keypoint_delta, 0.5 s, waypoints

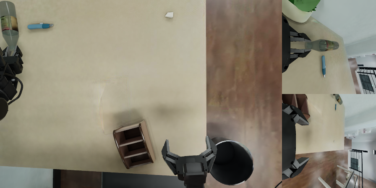R 35 653 -103, -10 60 80, 99 1 12, 107. L -657 787 208, -31 57 76, 94 31 15, 26. Camera 845, -15 99 3, 99 15 0

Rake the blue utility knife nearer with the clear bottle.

R500500500501500500501500500 L525521507521493503569508520
